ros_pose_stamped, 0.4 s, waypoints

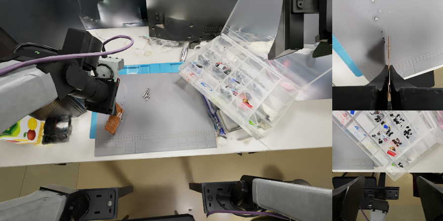R 271 -272 308, 46 1 -89, 2 -100 0, 87. L 257 137 78, 24 -21 -95, -30 -95 14, 2. Camera 56 -5 543, 39 -4 -92, -5 -100 3
right_pose: {position: {x: 0.2712, y: -0.2718, z: 0.3077}, orientation: {x: -0.972, y: -0.011, z: -0.235, w: 0.000}}
right_gripper: {position: 0.0866}
left_pose: {position: {x: 0.2573, y: 0.1366, z: 0.0779}, orientation: {x: 0.977, y: -0.139, z: 0.137, w: 0.090}}
left_gripper: {position: 0.0019}

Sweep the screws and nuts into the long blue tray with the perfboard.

right_pose: {position: {x: 0.2711, y: -0.2718, z: 0.3076}, orientation: {x: -0.972, y: -0.011, z: -0.235, w: 0.001}}
right_gripper: {position: 0.0870}
left_pose: {position: {x: 0.2444, y: 0.1243, z: 0.0897}, orientation: {x: 0.892, y: -0.418, z: 0.097, w: 0.143}}
left_gripper: {position: 0.0000}
